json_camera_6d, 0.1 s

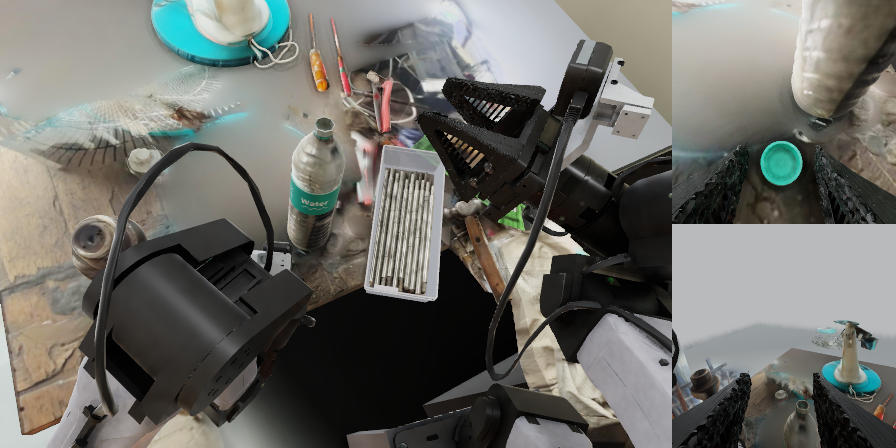R 92 -98 362, -82 -57 4, 51 -70 50, 49. L -98 75 695, 3 -51 86, 99 10 2, 54. Camera 680, 12 -44 -89
{"right": {"position": [0.092, -0.098, 0.362], "rotation": [0.260, -0.434, -0.863, 0.506, -0.699, 0.505], "gripper": 0.049}, "left": {"position": [-0.098, 0.075, 0.695], "rotation": [0.102, -0.852, -0.514, 0.994, 0.105, 0.023], "gripper": 0.054}}

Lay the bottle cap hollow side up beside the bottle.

{"right": {"position": [0.092, -0.098, 0.362], "rotation": [0.260, -0.435, -0.862, 0.506, -0.699, 0.505], "gripper": 0.050}, "left": {"position": [-0.104, 0.081, 0.694], "rotation": [0.115, -0.860, -0.497, 0.993, 0.111, 0.038], "gripper": 0.055}}
